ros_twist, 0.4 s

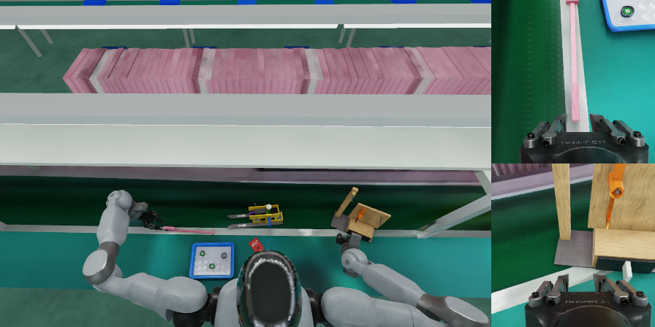R 371 -433 102, 62 -22 -75, -32 -95 1, 34. L 414 523 69, -2 -41 -91, -100 5 0, 33. Camera -81 37 1383, 57 3 -82, 2 -100 -2

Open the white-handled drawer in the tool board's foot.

right_twist: {linear: {x: -0.029, y: -0.104, z: -0.037}, angular: {x: 0.00, y: -0.08, z: -0.12}}
right_gripper: {position: 0.033}
left_twist: {linear: {x: 0.000, y: 0.000, z: 0.000}, angular: {x: 0.00, y: 0.00, z: 0.00}}
left_gripper: {position: 0.034}
